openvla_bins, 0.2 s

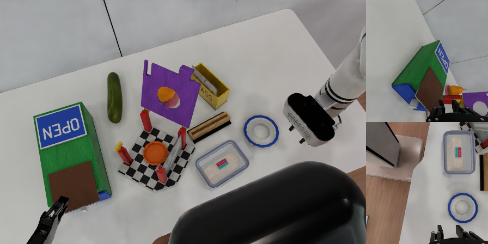R 281 25 684, 0 42 91, -52 -77 36, 33. L -252 176 584, 13 -53 84, 34 -77 -54, 23. Camera 767, 0 -41 -91

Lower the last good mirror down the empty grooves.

128 128 128 128 128 128 138 132 145 131 154 139 96 88
